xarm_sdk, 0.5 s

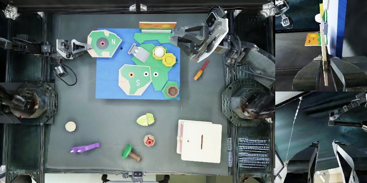R 183 -101 367, 23 96 13, -30 20 -93, 21. L 223 192 112, -2 -100 0, 0 0 -100, 4. Camera 6 -14 861, 5 2 -100, 0 -100 -2
right.set_servo_cartesian([182.8, -101.5, 366.6, -81.8, 19.7, -10.6])
right.set_gripper_position(311)
left.set_servo_cartesian([223.1, 192.3, 112.2, -89.8, 0.2, 178.9])
left.set_gripper_position(59)

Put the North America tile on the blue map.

right.set_servo_cartesian([181.9, -99.8, 378.0, -80.5, 18.8, -10.2])
right.set_gripper_position(309)
left.set_servo_cartesian([222.5, 195.1, 112.2, -89.8, 0.2, 179.1])
left.set_gripper_position(0)
